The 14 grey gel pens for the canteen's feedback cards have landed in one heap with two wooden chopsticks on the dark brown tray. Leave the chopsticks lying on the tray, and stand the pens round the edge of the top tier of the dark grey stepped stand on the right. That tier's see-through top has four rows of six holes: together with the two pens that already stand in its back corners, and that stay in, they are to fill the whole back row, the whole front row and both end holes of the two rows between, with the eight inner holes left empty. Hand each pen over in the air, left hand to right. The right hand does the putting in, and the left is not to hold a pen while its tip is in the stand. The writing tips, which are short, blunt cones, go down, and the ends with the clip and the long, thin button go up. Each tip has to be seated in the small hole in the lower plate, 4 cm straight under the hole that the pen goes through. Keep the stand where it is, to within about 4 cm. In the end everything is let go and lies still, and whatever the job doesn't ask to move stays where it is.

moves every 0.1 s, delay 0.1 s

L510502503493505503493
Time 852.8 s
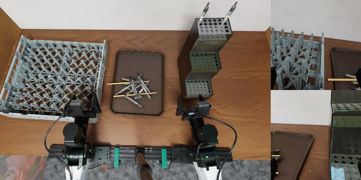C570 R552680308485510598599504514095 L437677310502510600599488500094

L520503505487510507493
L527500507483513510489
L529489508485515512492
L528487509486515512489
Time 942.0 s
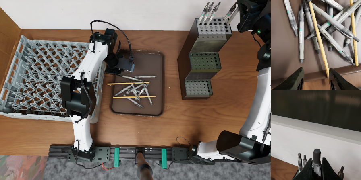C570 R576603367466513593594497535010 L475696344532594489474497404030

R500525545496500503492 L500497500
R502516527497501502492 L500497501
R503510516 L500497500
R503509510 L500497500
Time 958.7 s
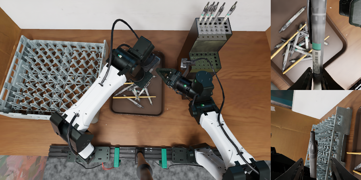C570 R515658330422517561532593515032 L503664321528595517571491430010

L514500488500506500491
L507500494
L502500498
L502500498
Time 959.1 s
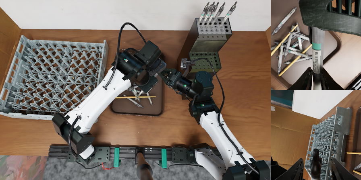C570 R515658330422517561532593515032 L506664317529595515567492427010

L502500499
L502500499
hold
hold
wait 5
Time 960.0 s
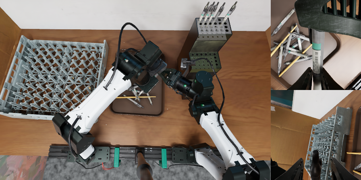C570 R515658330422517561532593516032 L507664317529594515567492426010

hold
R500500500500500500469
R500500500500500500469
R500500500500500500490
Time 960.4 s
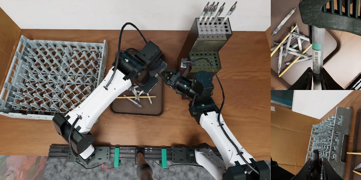C570 R515658330422517561532593515012 L507664317529594515567492426010

R500501500500500500490
R500500500500500500490
L500500499500500500515
L500500499500499500515
L500500499500499500512
hold
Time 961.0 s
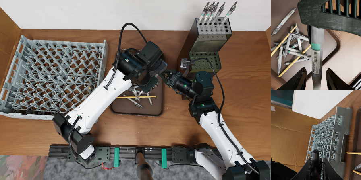C570 R515658330423517561532593515012 L507664317529594515566492426024

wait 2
L493483497500499500506
L488466494500499500506
R516486506505502493490 L492469498
R532472512509505486490 L498483504502500498500
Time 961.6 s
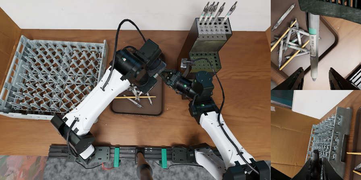C570 R515659330423518561533593514012 L505658315528595514567492426030

R543451519517506480490 L498499503
R545436521524505477490 L498502503
R545437519525504476490 L499501503
R546443519524504475490 L498501503
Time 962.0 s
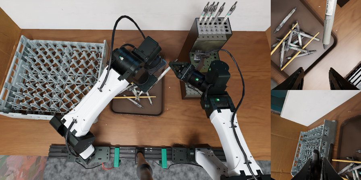C570 R529649335433528569551584516012 L505655315529595515567492426030

R546446519523504474490 L481519506501503501500
R546450521520504474490 L464538509502506501500
R546453522519504474490 L450552507502509502500
R547453522519505473490 L448551502503512502500
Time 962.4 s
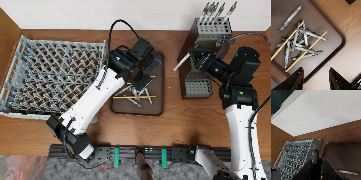C570 R545632340445528579571565526012 L498664319527595516566494425030

R548453521518506473490 L450549500504514501500
R549453521518506473490 L451550500503515501500
R551454521517507473490 L452552500503516501500
R551456521516508474490 L453552500503516501500
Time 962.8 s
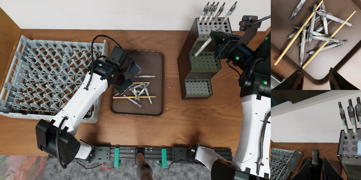C570 R560617346458526587587539531012 L480682323526595517560498420030

R549460523515508475490 L471533495502513500500
R548464525514508476490 L489513492501510499500
R537481538509506482490 L502501493502508497500
R527497549506505487490 L504499494502505497500
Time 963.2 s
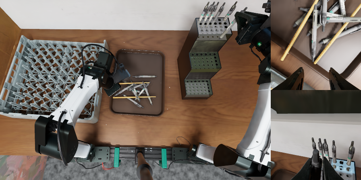C570 R574603354470519593595511528012 L470693324525595516553500415030

R517512557502503492490 L504500493501503497500
R510519559500503496490 L503500493500502497500
R504515550 L503499494
R502510541 L502499497
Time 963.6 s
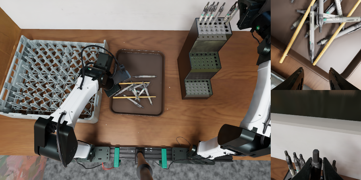C570 R580608371474520594596503526012 L470693323528595516550500413030

R503502524 L501500498
R502497513
R502494506
R501494505
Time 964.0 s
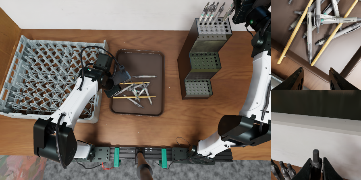C570 R581611378475521595597502525012 L471693323529594515549499413030

R501496505
R501497505
R500498505
R500501504
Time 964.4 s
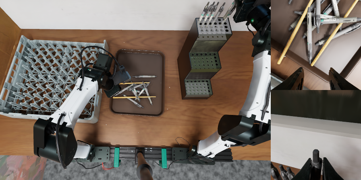C570 R581609378476519595597501525012 L471693323529594515549499413030

R500501502
hold
hold
hold
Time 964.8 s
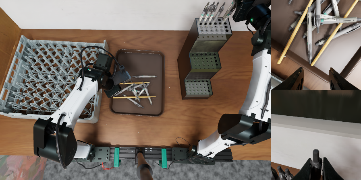C570 R581609379476519595597501525012 L471693323529594515549499413030

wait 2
R499502503 L506517511498501500495
R498503506501500500490 L513534522496503499495
R498505508 L517549526492504499493
R498509507 L519552527490504499495
R500511505 L519536522495504498500
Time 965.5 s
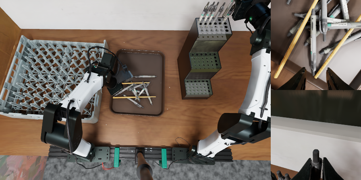C570 R580609381476517595597500525012 L473705328529595510549494413022

R500512504 L518525517499503498500
R501516503 L514512509500503498500
R501519503497500501490 L509506506
R501523502496500501490 L507503505
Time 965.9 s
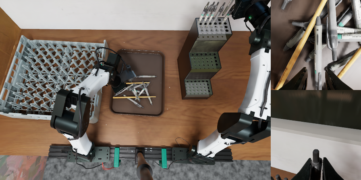C570 R580608382476515596597498525012 L476713332530595508547492412021

R500523501496500501490 L506503505
R500518499496500501490 L506503505
R499512498497500501490 L506503505
R499508497 L505502504
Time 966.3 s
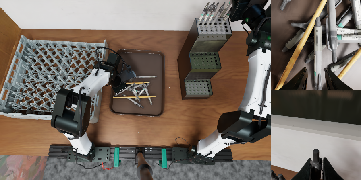C570 R580612383476517595597499525012 L477713332531595507547491412021

R499508497 L504500503
R499508497 L502499502
R499508497
R499505496
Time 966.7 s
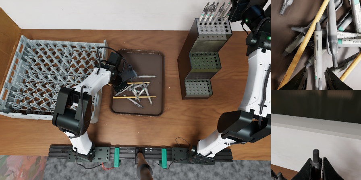C570 R580614383476518595597500525012 L478713333531595507546491412021

R499499496
R499496496
R499493496
R499494496
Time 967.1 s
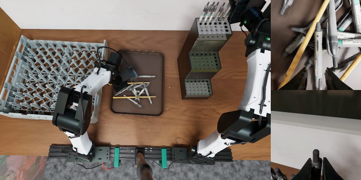C570 R580616383476519595597501525012 L478713333531595507546491412021

R499497498
hold
R500502501
R500502501
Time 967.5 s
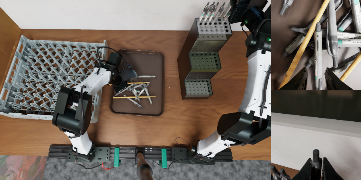C570 R580614382476519595597500525012 L478713333531595507546491412021

R500502501
R500502501
R500502501
R500502501
R500502501
hold
R500502501 L499505499499499501500
R501504501 L498510498497499501500
R501505501 L497514497496499502500
R500505501 L497516496495499502500
R500504502 L497513496496499502500
R500504502 L497512496496499501500
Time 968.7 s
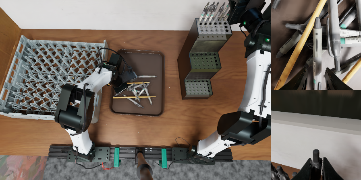C570 R580616382475519595597501525012 L478718332530595503546488412021

R500502501501500497490 L497509497497499501500
R500503501502499495490 L497509497497499501500
R501501500502499495490 L498505498
R501500499501500496490 L498503499
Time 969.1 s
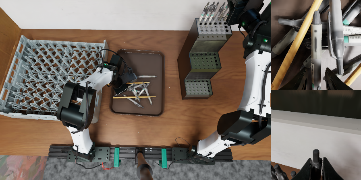C570 R580618383475519595597500525012 L477721331529596500546486412021

R500498499500501502490 L498501500
R501499499499501507490 L498501500
R501499499499501506490 L498501500
R501498498500501505490 L498501500
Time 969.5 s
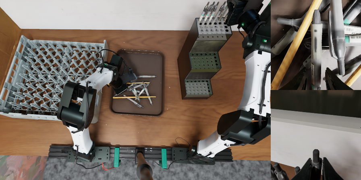C570 R580619383475520595597501525012 L477721331529596499546486412021

R501499498501501501490 L498501500
R500501497501500498490
R500501497
R500500497502499497490
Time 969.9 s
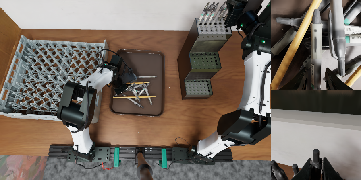C570 R580621383476520595597503524012 L477721331529596499546485412021

R500496497503499497490
R500493496502500498490
R500493497
R500493497
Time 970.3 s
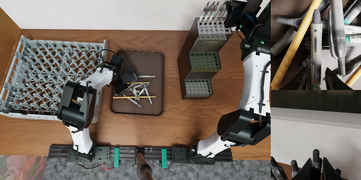C570 R580622383476520595597502524012 L477721331529596499546485412021

R500493497
R499493497
R499493497
R500494497
R500496498
hold
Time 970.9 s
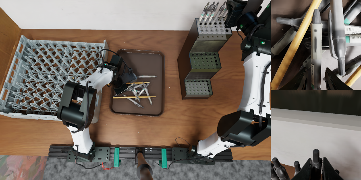C570 R580620382476519595597501524012 L477721331529596499546485412021

hold
hold
L500500499500500500479
L500500500500500500479
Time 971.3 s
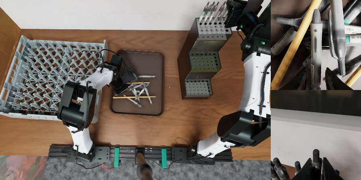C570 R580620382476519595597501524012 L477721331529596499546485412016

L500500499500500500491
L500500499500500500491
L500500499500500500491
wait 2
L501487503504500499491
L502473507508500498491
R500503500 L506458509511500497491
